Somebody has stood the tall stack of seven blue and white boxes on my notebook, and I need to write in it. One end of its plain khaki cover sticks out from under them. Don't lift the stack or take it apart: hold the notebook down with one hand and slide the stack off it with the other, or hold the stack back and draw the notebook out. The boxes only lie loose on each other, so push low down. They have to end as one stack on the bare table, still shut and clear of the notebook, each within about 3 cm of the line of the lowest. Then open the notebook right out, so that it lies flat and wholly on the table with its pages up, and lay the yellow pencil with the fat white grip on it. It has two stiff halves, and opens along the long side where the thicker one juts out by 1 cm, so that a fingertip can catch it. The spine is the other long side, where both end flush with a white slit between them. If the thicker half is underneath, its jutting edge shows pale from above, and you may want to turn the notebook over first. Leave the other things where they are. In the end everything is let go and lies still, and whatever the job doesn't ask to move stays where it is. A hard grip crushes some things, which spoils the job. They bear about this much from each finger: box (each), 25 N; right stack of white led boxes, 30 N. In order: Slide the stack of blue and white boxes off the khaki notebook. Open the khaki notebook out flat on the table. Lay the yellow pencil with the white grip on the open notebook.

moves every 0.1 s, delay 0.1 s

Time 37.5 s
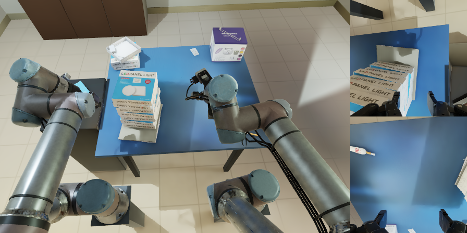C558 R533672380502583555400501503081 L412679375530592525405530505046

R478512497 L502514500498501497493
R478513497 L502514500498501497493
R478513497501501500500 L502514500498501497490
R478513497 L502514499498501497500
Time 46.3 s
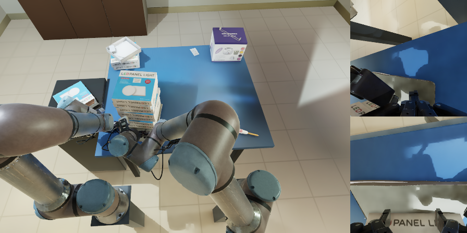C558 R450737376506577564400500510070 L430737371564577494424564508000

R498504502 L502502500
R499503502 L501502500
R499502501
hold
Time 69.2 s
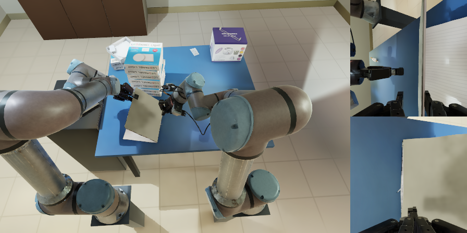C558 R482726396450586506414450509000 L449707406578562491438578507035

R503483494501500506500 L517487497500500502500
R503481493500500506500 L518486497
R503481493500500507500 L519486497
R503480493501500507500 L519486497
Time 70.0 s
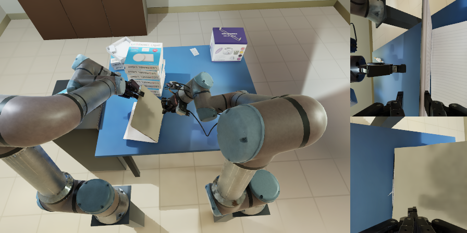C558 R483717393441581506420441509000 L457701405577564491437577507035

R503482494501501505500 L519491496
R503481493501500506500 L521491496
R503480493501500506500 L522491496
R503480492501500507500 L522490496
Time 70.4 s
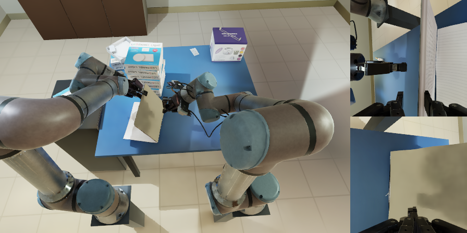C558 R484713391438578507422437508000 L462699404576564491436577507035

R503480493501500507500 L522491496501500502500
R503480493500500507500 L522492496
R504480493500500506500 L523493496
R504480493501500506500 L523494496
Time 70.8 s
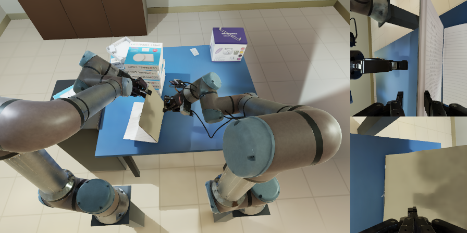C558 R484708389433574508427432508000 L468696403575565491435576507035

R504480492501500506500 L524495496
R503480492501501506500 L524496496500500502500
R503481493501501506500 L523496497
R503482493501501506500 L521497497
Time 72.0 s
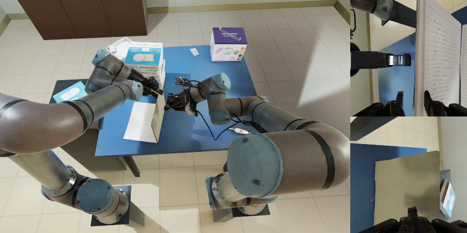C558 R486699386426567508434426508000 L480694402574567491434575507035

R503501500 L509501498
R503501500 L509502499
R502501500 L508502499
L507502499
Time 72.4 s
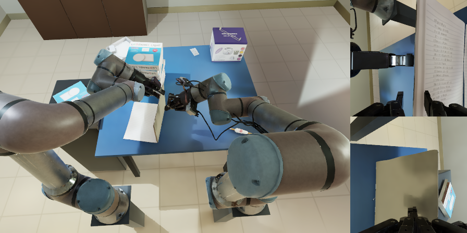C558 R487699386426567508434426508000 L483694402574567491434575507035

R502500500 L506502499
L505501499
L505501499
L505501499
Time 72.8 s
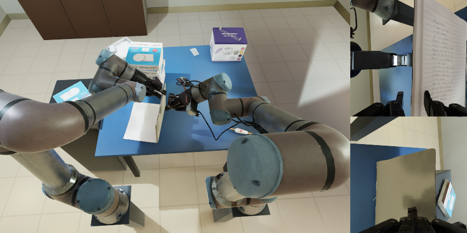C558 R487699386426567508434426508000 L484694402574567491434575507035

L504502499
R501500500 L504502499
L504502499
L504502499
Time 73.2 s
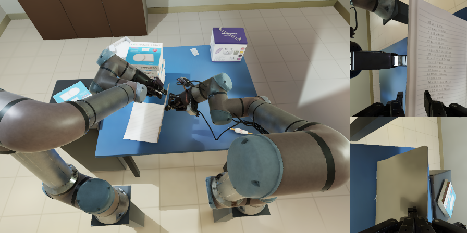C558 R488699386426567508434426508000 L485694402574567491434575507035

R501501500 L504501499
L504501499
L504501499
L504501499
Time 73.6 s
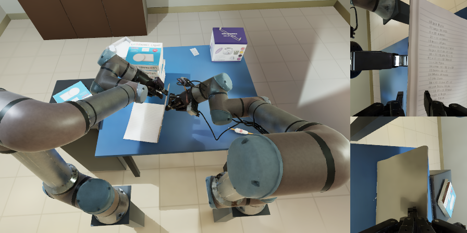C558 R488699386426567508434426508000 L486694401574567491434575507035

L503502499
L502502499
L501502499
hold
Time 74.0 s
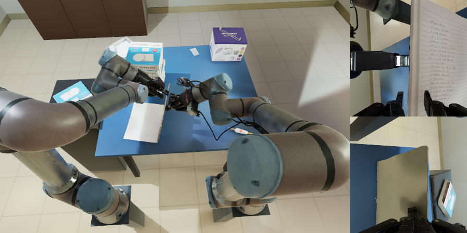C558 R488700386426567508434426508000 L487694401574567491434575507035

hold
R506502499 L498499500
R512503498 L495496501
R517505497500501500500 L493494501
R520505496 L491491502
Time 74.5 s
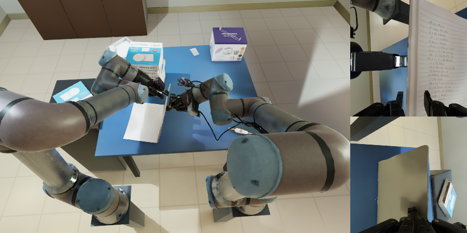C558 R490700386426567508434426508000 L487695401574567491434574507035

R522506495500502500500 L490489502
R523506495 L490489502
R523506495500502500500 L490488502
R518505496 L492490502
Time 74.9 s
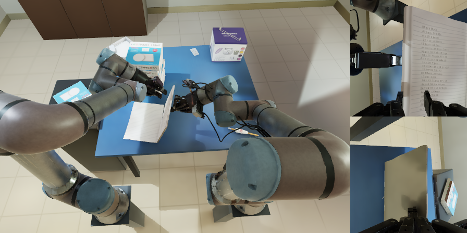C558 R494702385426567509434426509000 L485693401574567491433574507035

R517506497 L491491502
R517508497 L491491502
R518510497 L490491502
R520511497 L489490502
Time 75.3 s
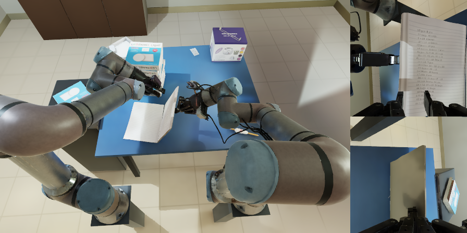C558 R499703384426567510434426509000 L483691402574567491433574507035

R520512496 L489490502
R521512496 L488490502
R521512496 L488490502
R516509497 L491491502
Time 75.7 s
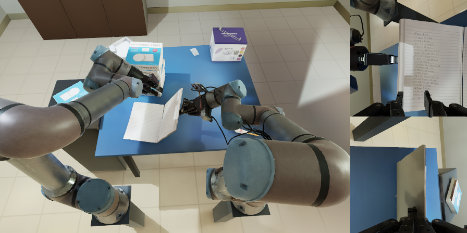C558 R504706384426567510434426509000 L480689402574567491433574507035

R515510498 L491492502
R515512498 L490493502
R516514499 L489494502
R517515499 L488494503
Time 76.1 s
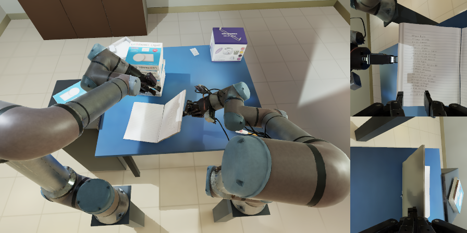C558 R508709383426567510434426509000 L478688402574567491433574507035

R518516499 L487494503
R518517498 L487494503
R518517498 L486494503
R514514498 L489495502
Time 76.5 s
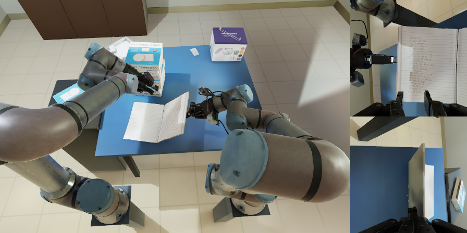C558 R512713383426567510434425509000 L474687403574567491433574507035

R513514499 L489495502
R513515499 L489496502
R514517499 L488496502
R515519499 L487496502
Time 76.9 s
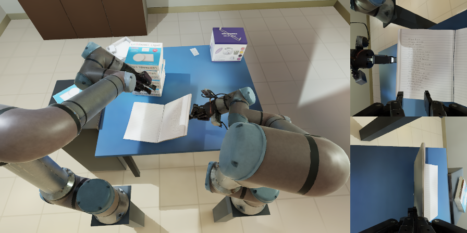C558 R515716383426567510434425509000 L472687403574567491433574507035

R515519500 L487496503
R515520500 L486496503
R515520500 L486496503
R512516500 L489497502
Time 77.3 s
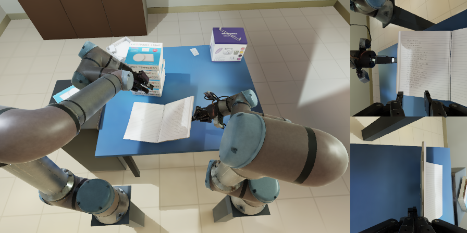C558 R519721383426567510434425509000 L469686403574567491433574507035

R511516500 L489497502
R510517500 L489497502
R511519500 L488497503
R511521500 L487497503
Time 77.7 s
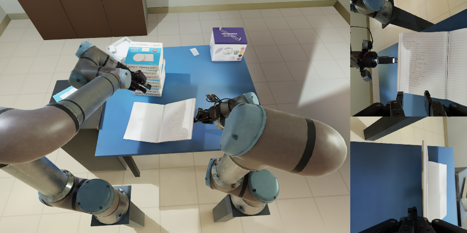C558 R521724383426567510434425509000 L466686404574567491433574507035

R511521500 L487498503
R511522500 L486498503
R511522500 L486498503
R509517500 L489498502
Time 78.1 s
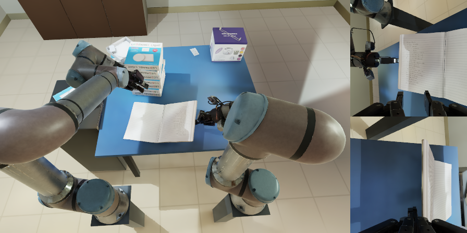C558 R524729383426567510434425509000 L463686404574567491433574507035

R509517500 L489498502
R508516499 L488498502
R508516499 L488498503
R507516499 L487497503
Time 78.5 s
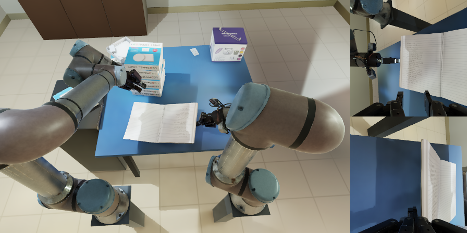C558 R526734383426567510434425509000 L461685404574567491433574507035

R507515499 L488497503
R506514499 L489497502
R506513499 L490498502
R505511500 L491498502
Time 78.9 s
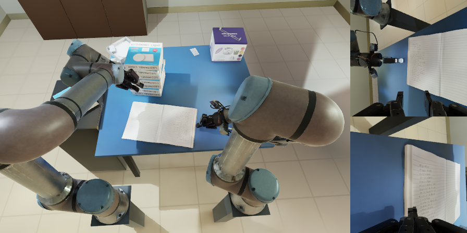C558 R528738383426567510434425509000 L457685405574567491433574507035

R505510500 L491498502
R504508500 L493498502
R504506499 L495499501
R505504499 L497499501
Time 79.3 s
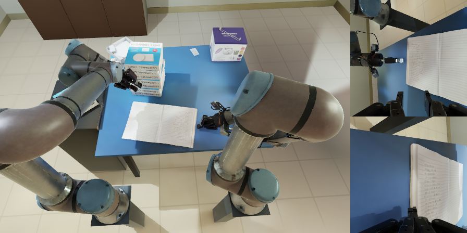C558 R529740383426567510434425509000 L456685405574567491434574507035

R506503499 L498499501
R506502499
R506502498
R505502498
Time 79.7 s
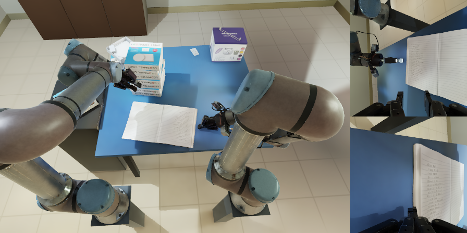C558 R530740383426567510434425509000 L455685405574567491434574507035

R505502499
R505501499
R505501499
R505501499
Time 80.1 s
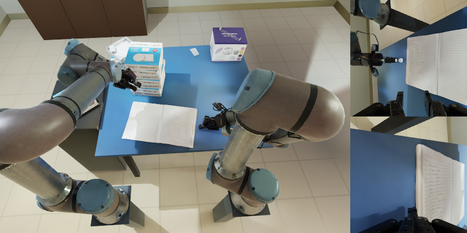C558 R531741383426567510434425509000 L455685405574567491434574507035

R504501499
R504501499
R504501499
R504501499
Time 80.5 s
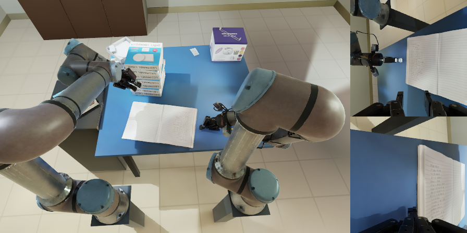C558 R532741383426567510434425509000 L455685405574567491434574507035

R505501499
R505501499
R504500499
R503500500
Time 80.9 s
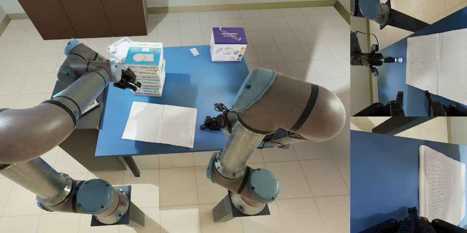C558 R533741383426567510434425509000 L455685405574567491434574507035

hold
hold
hold
R506497500502496497514
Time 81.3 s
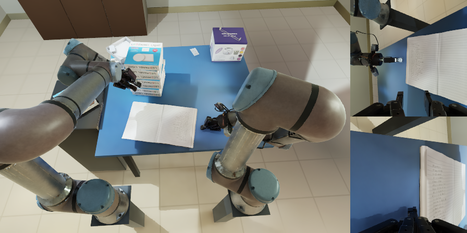C558 R534741382426567510434425510000 L455685405574567491434574507035

R511494499503493495500
R516491498504489493500
R515492498504489493500
R517491497504488493500
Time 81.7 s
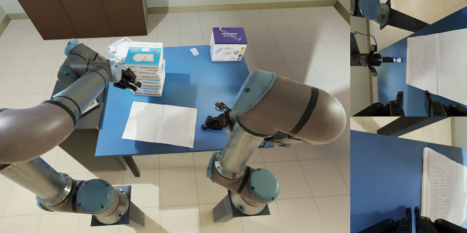C558 R536740382428569508431428505010 L455685405574567491434574507035

R518490497505487492495
R519490497505486492495
R517491498505488493495
R518491498505487493514
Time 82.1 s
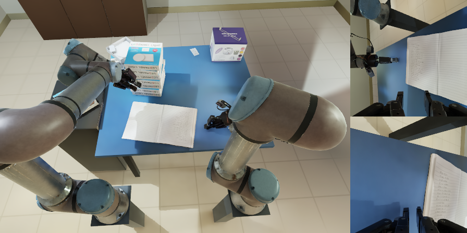C558 R540738382432573503427432494012 L455685405574567491434574507035

R519492497505486492500
R521492497505485491500
R517493498504488493500
R518494498504487492500
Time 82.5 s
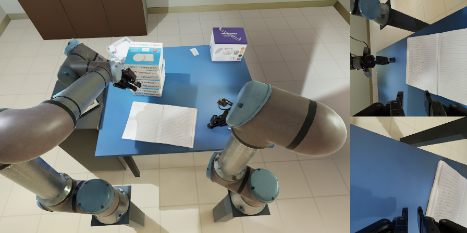C558 R545736381436577499424437483022 L455685405574567491434574507035

R518495497505486492489
R520495497505485491490
R522496497506484490494
R523496497506483490494
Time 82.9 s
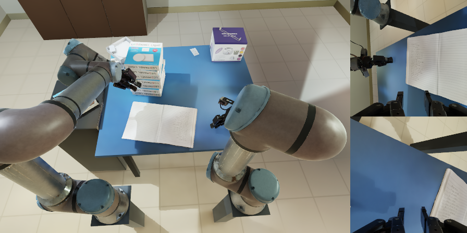C558 R550735381443582495422444470022 L455685405574567491434574507035

R523497497506483490500
R524498497506482490509
R524498497506482490506
R524499497506482490500
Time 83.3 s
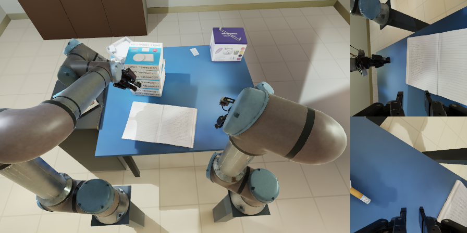C558 R556734380451587492423453456021 L455685405574567491434574507035

R524499497506482490509
R524500497506482489506
R524500497506483489500
R524501498506483489509
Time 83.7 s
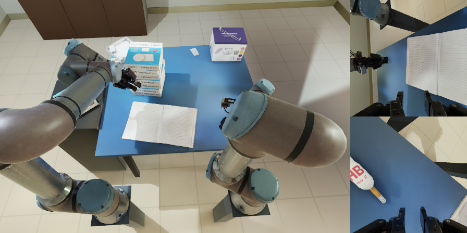C558 R562734379460591490427462443028 L455685405574567491434574507035

R525501498506482489507
R524501498506483490500
R524501498506482490509
R524501498507482490507
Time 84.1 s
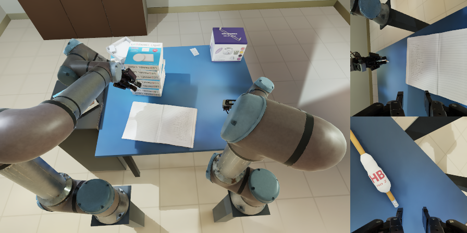C558 R567734379468594490433470432033 L455685405574567491434574507035

R524502497506483490500
R523502497506483490509
R522502497506484491506
R521502497505485491500
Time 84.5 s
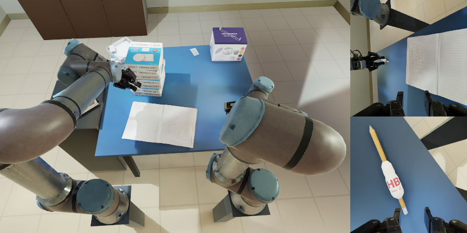C558 R573735379478597491441479422039 L455685405574567491434574507035

R518502497505487492500
R517502497504488493506
R515502498504489493500
R514501498503490494500
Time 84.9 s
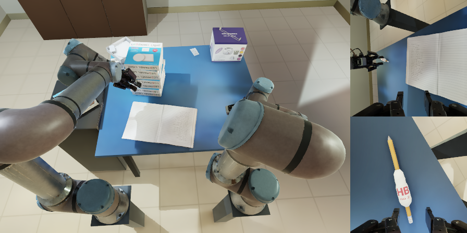C558 R578735378486599493451487414043 L455685405574567491434574507035

R512501498503491494500
R511501498503492495500
R510501499503492496500
R509501499502493496500
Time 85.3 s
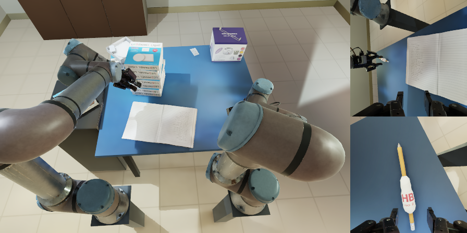C558 R581735378491599495456491411047 L455685405574567491434574507035

R508501499502494497500
R507501499502495497500
R506501499502495497505
R506501499502496497500
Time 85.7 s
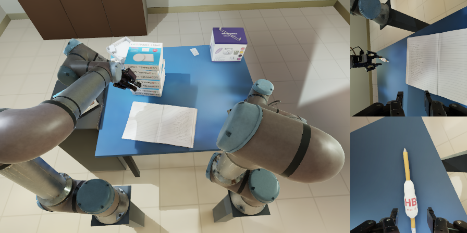C558 R583735378494600497461494408047 L455685405574567491434574507035

R505501499501496498500
R505501499501496498500
R504501499501497498500
R504501499501497498500
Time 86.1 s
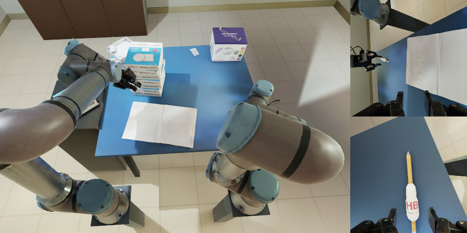C558 R584735378496600498464496407052 L455685405574567491434574507035

R504501499501497498500
R504501499501497498500
R504501499501497498500
R504501499501497498500
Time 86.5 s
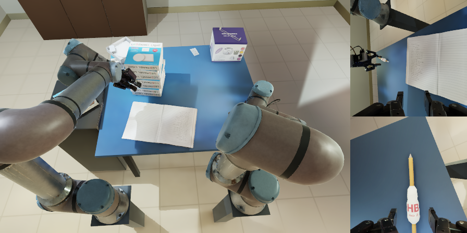C558 R585735378498600499466498406052 L455685405574567491434574507035

R504501499501497498500
R504501499501497498500
R504501499501497498500
R503501499501497499500
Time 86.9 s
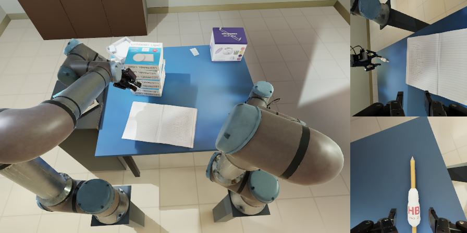C558 R587735378499600499469499405052 L455685405574567491434574507035

hold
hold
hold
hold
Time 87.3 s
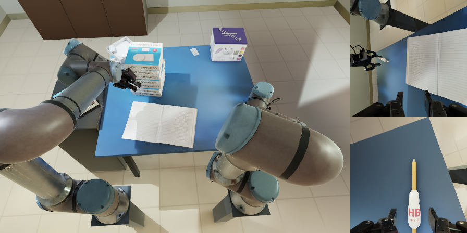C558 R587735377500600500470500404052 L455685405574567491434574507035

hold
hold
R499503500500500500489
R498505500500500500489
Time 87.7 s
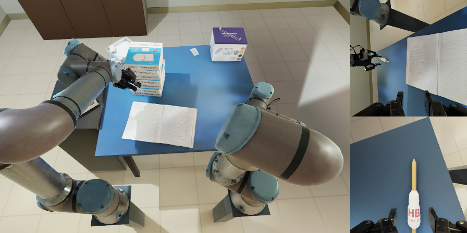C558 R587736377500600500471500404052 L455685405574567491434574507035

R498507500500500500489
R498509499
R498509499500500500495
R498508499
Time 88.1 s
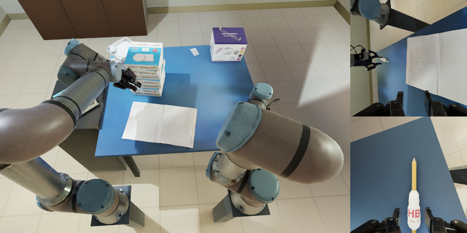C558 R587737377500600500471500404041 L455685405574567491434574507035

R498508499
R498507499
R499507499
R499506500
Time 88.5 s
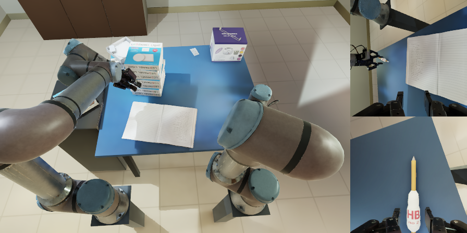C558 R587739377500600500471500404041 L455685405574567491434574507035

R499505500
R499505500
R499505500
R499505499
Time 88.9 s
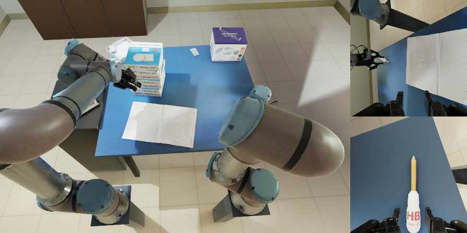C558 R587740377500600501471501404041 L455685405574567491434574507035

R499505499
R498504499
R498504499
R498504500
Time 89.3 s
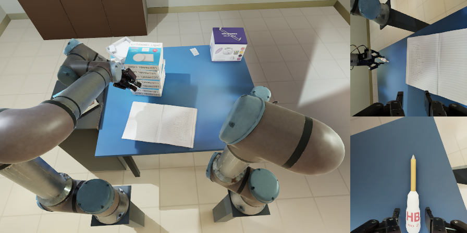C558 R586741377500600501471501404041 L455685405574567491434574507035

R499505500
R499505500
R499504500
R499502500
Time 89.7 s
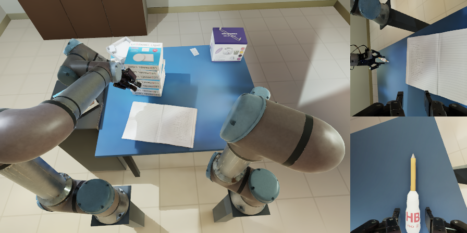C558 R586742377500600501471501404041 L455685405574567491434574507035

hold
hold
hold
R500500500500500500460
